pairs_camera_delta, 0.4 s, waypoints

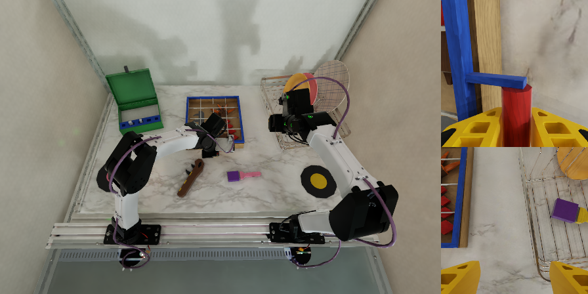R 231 -89 798, -4 -12 99, 100 -1 4, 53. L -24 11 922, 23 22 95, 4 97 -24, 18. Camera 854, 2 -51 -86

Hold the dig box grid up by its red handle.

R: position x=-3 y=-1 z=+4 rotation rx=-0.1 ry=-1.4 rz=-0.4 grip=-1 | L: position x=+3 y=+8 z=+7 rotation rx=-2.9 ry=+0.6 rz=-0.1 grip=-6
